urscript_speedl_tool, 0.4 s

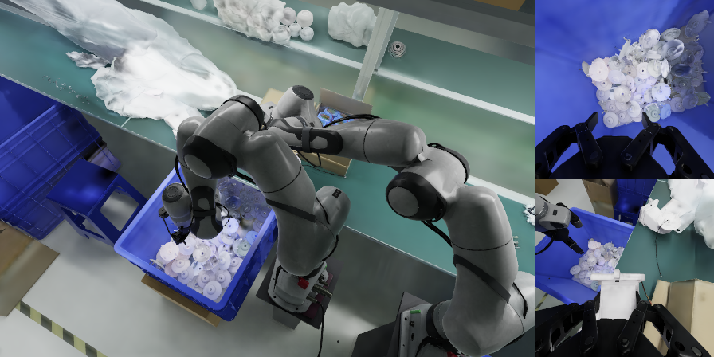R -41 991 708, -42 91 2, 7 1 100, 64. L -296 1209 461, -1 100 -1, 72 1 69, 88. Camera 1528, 0 86 51, 100 0 0

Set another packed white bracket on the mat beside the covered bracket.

speedl(in_tool([-0.002, 0.013, 0.088, 0.00, 0.00, 0.00]), a=5) # right
rq_move(186) # right
speedl(in_tool([-0.014, -0.013, 0.142, 0.00, 0.00, 0.00]), a=5) # left
rq_move(0) # left
